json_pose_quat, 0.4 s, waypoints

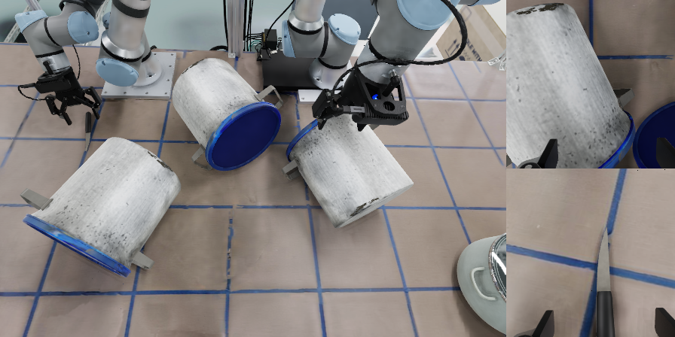R 258 -506 33, 44 17 -88, 24 -97 -7, 88. L 489 232 317, -6 -5 -100, 0 -100 5, 88. Camera 867 4 795, -49 6 -87, 2 100 6
{"right": {"position": [0.258, -0.506, 0.033], "rotation": [0.061, -0.964, -0.110, -0.234], "gripper": 0.088}, "left": {"position": [0.489, 0.232, 0.317], "rotation": [0.024, 0.999, 0.000, -0.028], "gripper": 0.088}}

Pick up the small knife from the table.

{"right": {"position": [0.262, -0.505, 0.026], "rotation": [0.063, -0.964, -0.107, -0.235], "gripper": 0.038}}
